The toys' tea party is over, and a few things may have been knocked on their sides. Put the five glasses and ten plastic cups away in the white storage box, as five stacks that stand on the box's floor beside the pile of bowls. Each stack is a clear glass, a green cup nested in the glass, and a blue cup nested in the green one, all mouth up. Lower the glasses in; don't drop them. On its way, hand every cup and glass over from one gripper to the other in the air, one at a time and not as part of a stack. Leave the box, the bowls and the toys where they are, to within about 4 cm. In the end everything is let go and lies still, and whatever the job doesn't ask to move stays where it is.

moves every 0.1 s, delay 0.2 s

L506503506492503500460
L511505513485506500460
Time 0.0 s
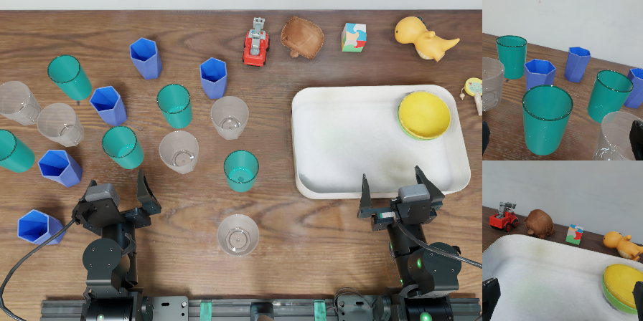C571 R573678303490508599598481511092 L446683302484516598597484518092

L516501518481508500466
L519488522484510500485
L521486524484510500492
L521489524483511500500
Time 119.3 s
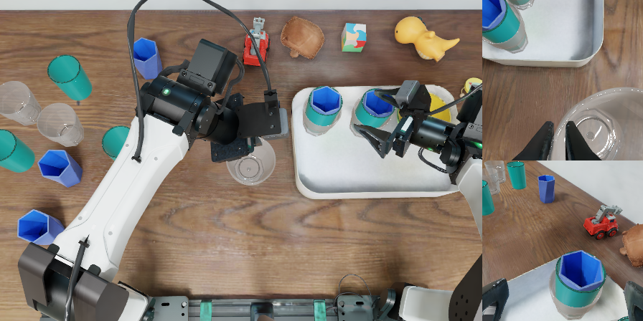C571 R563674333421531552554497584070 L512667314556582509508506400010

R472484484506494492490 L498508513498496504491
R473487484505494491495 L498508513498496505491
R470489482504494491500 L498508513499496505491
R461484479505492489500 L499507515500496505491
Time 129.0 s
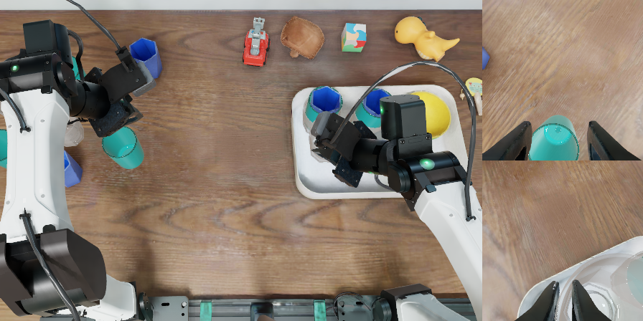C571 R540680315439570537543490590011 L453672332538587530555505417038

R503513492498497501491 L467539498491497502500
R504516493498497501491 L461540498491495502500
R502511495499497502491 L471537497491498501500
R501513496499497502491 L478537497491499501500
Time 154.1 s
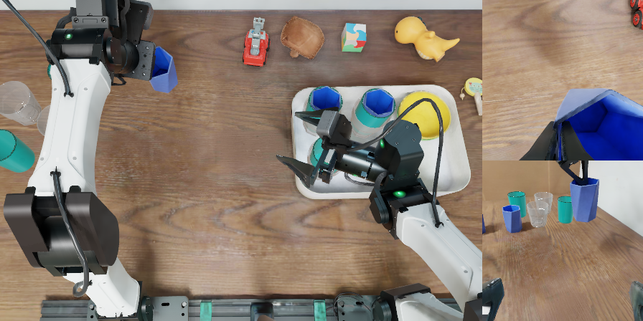C571 R523668317409516539539496592087 L457672357513586549597498476005

R470499503497495499500 L521485465501516501497
R467498503497494499500 L522488462500517501497
R462496502498492499500 L525489457500519501497
R470499501498494499500 L521488466502516501497
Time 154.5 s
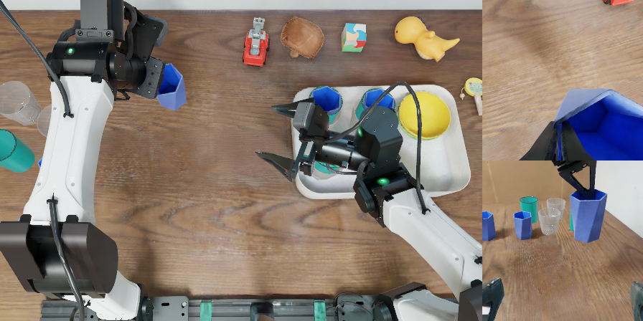C571 R513664318407517532531495595087 L464669347519587545593499463005

R473501501498495498500 L518489469502515501497
R475503501497495498500 L515492471500513501497
R476503501498495498500 L514495472500512501497
R479504501499496499500 L512494476501511500497
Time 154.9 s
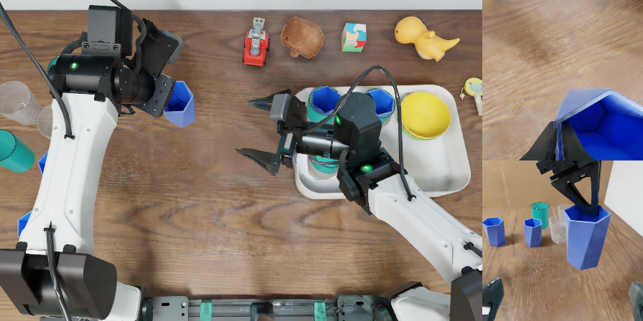C571 R504661319404517524524495597087 L469666338524588541587499451005

R482505500499496499500 L511494478501509500497
R483506499499497499500 L509495480501508500497
R485506499499497498500 L509496481501507500497
R485507499499497498500 L508497481501507500497
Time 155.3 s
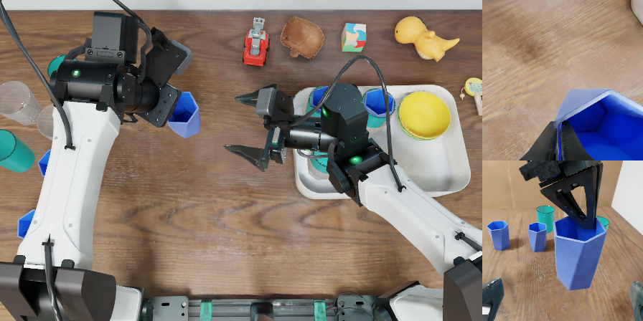C571 R499659319404517520520495598087 L472665333527588538583499444005

R486507500499497498500 L508497482500507500497
R486507499499497499500 L507496482500507500497
R488508498 L506496485501506500497
R490509498 L505495488502505499497
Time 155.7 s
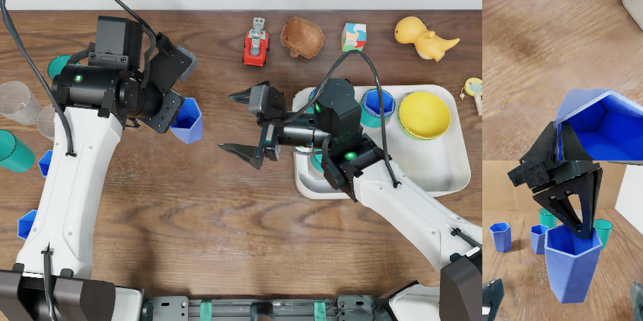C571 R496658319403517518518495598087 L474664330528589536581499441005

R491508498 L504496489502504499497
R492508499 L503497489502504499497
R492508499 L503498490501503499497
R492508499 L503498490501503500497
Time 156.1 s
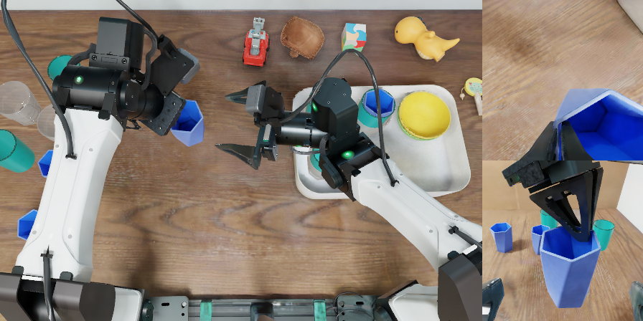C571 R495658319403517518517495598087 L475664329529589536579499439005

R494507499 L503497493501503500497
R497503500 L502499495
L500501497
L500502498
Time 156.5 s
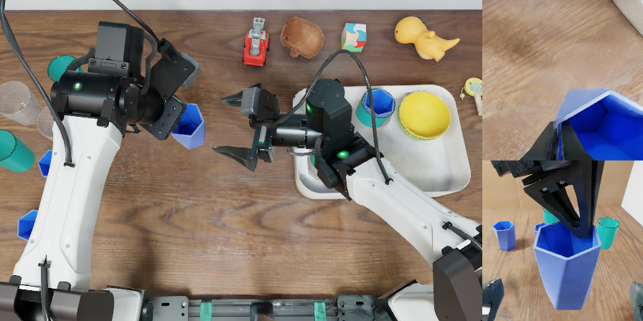C571 R493660319403518516515496599087 L475663327530588536578499437005

hold
hold
hold
R487502501502500500500
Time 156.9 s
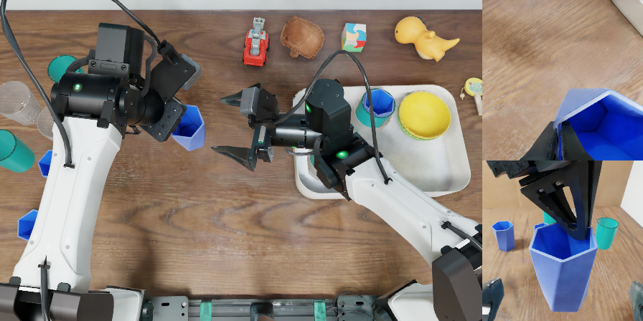C571 R493661319403518516516496599087 L475663327530589535577499437005

R475503502503499500500
R467506504503500499500
R468506506
R470505507
R471504508
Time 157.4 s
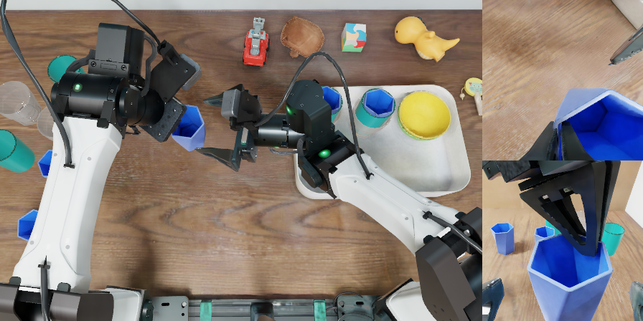C571 R485662319403518514513493599087 L475663327530589535577499437005

R482503507
R493502505
R500500504
R501498503
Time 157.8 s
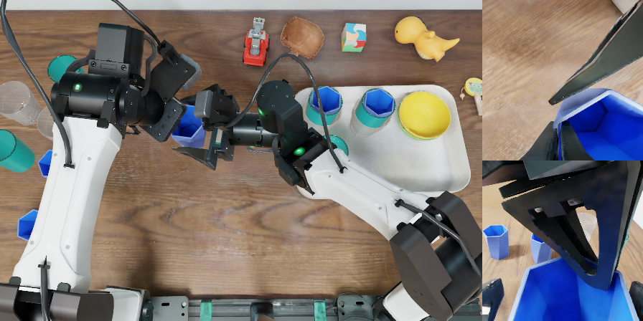C571 R476664320403519515513491599087 L475663327530589535577499437005

R501498502
R500498502
R500499501499500501463
R501499501499500501463
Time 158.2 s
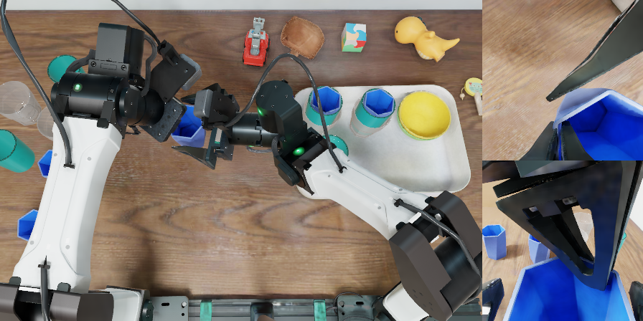C571 R476664320403519516514491599087 L475663327530589535577499437005

R501501501499500500482
R501502501499500500491
R501501501499500500491
R501501501499500500491
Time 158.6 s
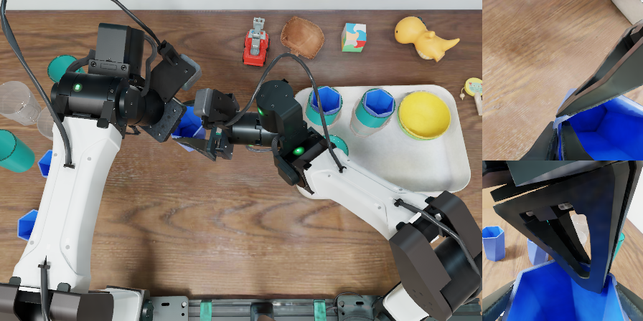C571 R476663321403518516515490598060 L475663326530589535577499437005

R500501500 L499499501501500500519
L499499501501500500519
L499499500500499500513
hold
R515499500502503500490 L491491499
R530499501503506499490 L484481496500499499500
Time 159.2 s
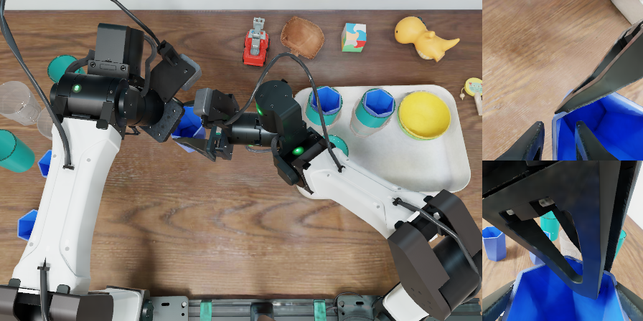C571 R476664321403518516515492599060 L475663326530588536577499437022

R536500500503508499490 L483475498
R542494501505509499490 L474482507505499498500
R543491499507509499490 L467495509504499498500
R540492498507509499490 L465502509503499498500
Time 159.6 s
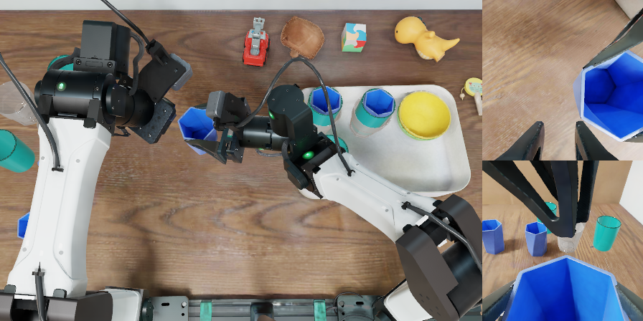C571 R482666321404520520519494598060 L471660324530589534578497438022

R538495498507509499490 L465508510503500498500
R537497498507508498490 L465515511502501497500
R538498498507509498490 L463522510501501497500
R530497498506507498490 L473520509499502497500
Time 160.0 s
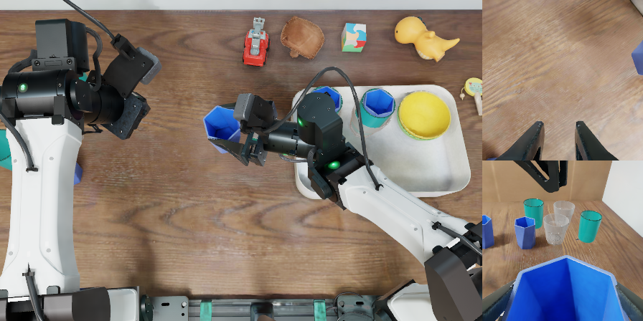C571 R492665321406520528527491596060 L461659326530587539581499441022

R530498497505507498490 L473523509499502497516
R533499497505507498490 L469524511499502497516
R538501497505508498490 L462526511499501497509
R530501496505506498490 L471523509499501497500
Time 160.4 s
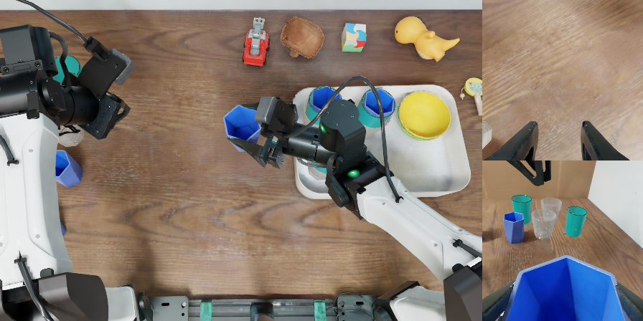C571 R502664321409519536534488593060 L449663329531586542582498443034

R529502495504506497490 L471522510500501497500
R531503495504506497490 L468522510500501496500
R536502495505507497490 L461526511499500496500
R528502494505505498490 L469522510500501496500
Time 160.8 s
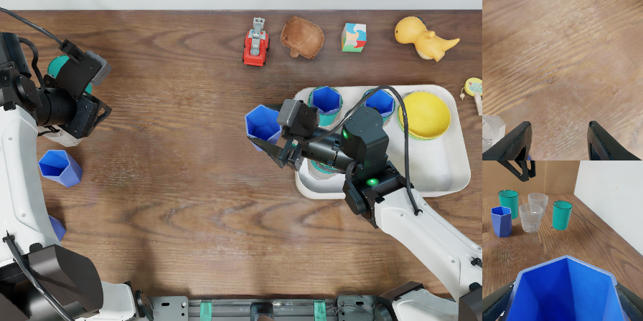C571 R512664322412519544541485590060 L439668331531585543583497444038

R527503493504504498490 L469517513502501497500
R529504492504504497490 L466513515504501497500
R534503492504506497490 L459516516504500497500
R525502491504504497490 L467514513503500498500
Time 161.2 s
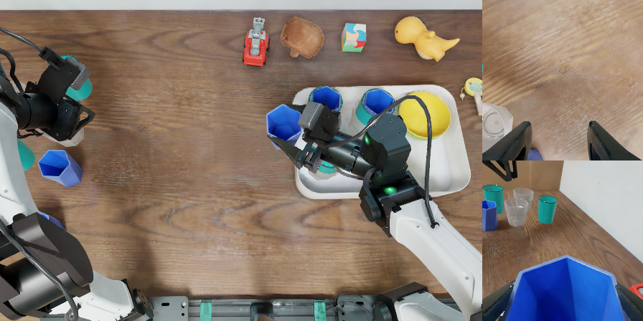C571 R521664322416519551548483586060 L429675333534585541584493446038

R525503491504503498490 L467514513503500498500
R528505492503504497490 L464514514504500498500
R533506492503505497490 L457518515503499497500
R524504491504503497490 L466517511502500497500
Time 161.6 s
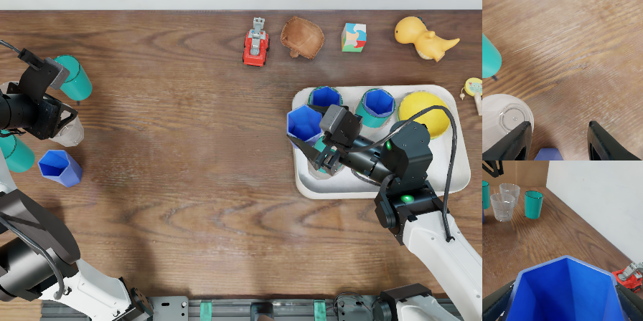C571 R530664322420519557554480582060 L418679336534583543585493447038

R521505491504502498490 L467517511502500497500
R520508490503502498490 L465516512503500497500
R523509491503503498490 L459519512503499497500
R517507491503502498490 L467519508502499497500
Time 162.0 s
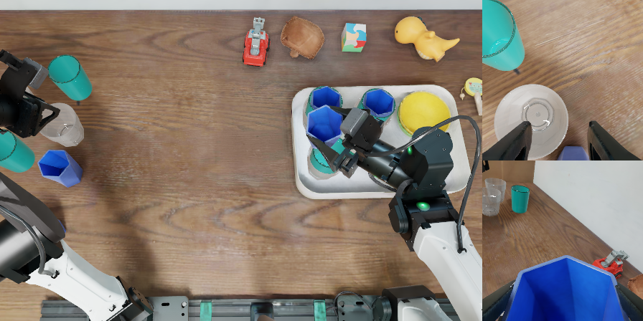C571 R539664322424518563559478578060 L407684339535582545586492449038

R512508491503501497490 L473520508501500497500
R509510491503500498490 L478518509502500497500
R509511492503500498490 L479519509502500497500
R508511492502500498490 L480519506501499497500
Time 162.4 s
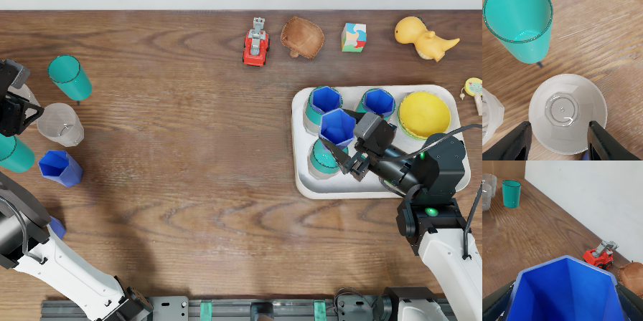C571 R544666322427518566562477575060 L398689342535581547586492450038

R505508493 L485514505
R503509493 L491513505
R502510493 L494513506
R501512494 L496515507
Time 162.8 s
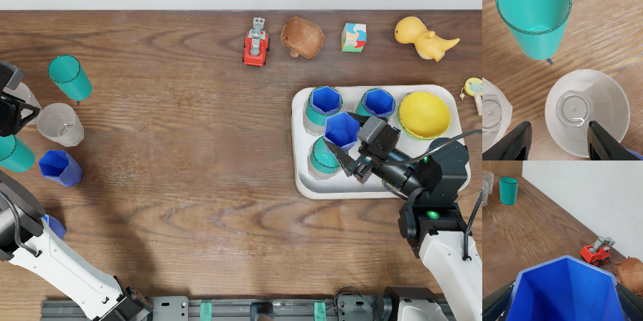C571 R546668321428518567563476574060 L394692343536581547587491451038

R501513494 L498519506500501497500
R501515494 L500521504499501496500
R502516494 L501523504499500496500
R501515495 L501521504499500496500
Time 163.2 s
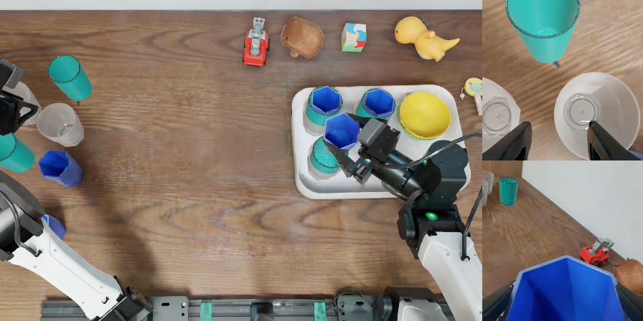C571 R546668321428517567563475574060 L393692344534580549587493451038

R501512495 L503519502498500495500
R501510495 L503517501498501495500
R501509494 L503517501498501495500
R501508494 L503516501498500496500
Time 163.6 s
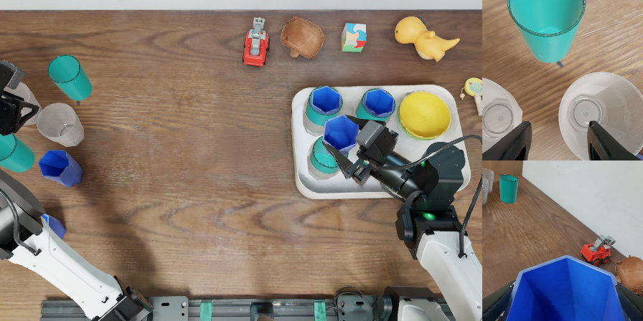C571 R546670321428517567563475574060 L392694345534580550587494451038

R501508494 L503515501498500496500
R501505496 L502512501499500497500
R501502497 L502508501
R501500498 L501504501
